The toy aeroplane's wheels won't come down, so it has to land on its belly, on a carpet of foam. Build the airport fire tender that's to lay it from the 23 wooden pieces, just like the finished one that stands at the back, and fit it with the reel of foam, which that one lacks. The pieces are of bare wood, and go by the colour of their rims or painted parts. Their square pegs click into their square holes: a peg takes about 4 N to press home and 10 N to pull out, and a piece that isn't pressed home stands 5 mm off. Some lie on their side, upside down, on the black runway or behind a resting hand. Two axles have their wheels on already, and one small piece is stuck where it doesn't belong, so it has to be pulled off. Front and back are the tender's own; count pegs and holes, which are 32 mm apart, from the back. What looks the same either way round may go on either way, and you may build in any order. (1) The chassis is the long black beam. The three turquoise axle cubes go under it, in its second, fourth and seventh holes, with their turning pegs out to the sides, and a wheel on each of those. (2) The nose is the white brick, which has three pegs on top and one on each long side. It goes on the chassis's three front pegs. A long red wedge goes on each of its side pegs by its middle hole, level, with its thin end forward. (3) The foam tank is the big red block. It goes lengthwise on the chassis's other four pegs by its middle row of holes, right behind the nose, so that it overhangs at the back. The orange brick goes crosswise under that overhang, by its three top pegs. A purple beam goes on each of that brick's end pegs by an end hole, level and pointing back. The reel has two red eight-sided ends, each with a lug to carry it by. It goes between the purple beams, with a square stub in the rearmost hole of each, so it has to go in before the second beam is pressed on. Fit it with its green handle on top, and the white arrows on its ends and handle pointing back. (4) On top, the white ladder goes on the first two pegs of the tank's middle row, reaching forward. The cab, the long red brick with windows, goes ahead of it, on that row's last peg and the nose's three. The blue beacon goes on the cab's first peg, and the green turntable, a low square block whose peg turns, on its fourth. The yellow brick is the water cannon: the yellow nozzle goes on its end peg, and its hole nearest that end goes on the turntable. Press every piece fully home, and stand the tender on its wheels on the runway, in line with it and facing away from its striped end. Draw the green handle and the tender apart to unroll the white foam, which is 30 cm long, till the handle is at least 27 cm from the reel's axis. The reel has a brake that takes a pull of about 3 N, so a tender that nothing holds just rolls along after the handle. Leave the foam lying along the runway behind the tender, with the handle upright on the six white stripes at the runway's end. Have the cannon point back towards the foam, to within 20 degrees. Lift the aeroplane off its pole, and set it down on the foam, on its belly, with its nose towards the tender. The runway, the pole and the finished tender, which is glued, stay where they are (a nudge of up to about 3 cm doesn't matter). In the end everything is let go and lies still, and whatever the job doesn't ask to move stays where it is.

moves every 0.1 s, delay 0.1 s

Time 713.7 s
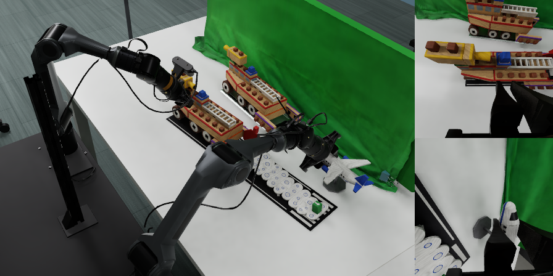C542 R588732484557575533566434537034 L481713527543582538566500425024

R500498500500500500468
R500498500
R500498500
R500498500
R500498500
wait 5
R501492499
R501486499
R502480499
R503476499
